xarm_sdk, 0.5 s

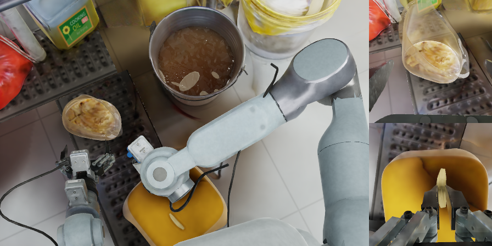R 286 52 262, 11 5 -99, 43 -90 0, 10. L 433 214 245, 83 -11 -55, -14 -99 -1, 101. Camera 107 37 1437, 25 -7 -97, -28 -96 0
right.set_servo_cartesian([285.6, 52.1, 262.0, 179.8, -7.1, 25.4])
right.set_gripper_position(85)
left.set_servo_cartesian([432.7, 213.6, 244.9, -178.7, -56.6, -9.2])
left.set_gripper_position(850)

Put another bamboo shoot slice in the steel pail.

right.set_servo_cartesian([344.3, 16.2, 280.0, 180.3, -10.8, 26.8])
right.set_gripper_position(0)
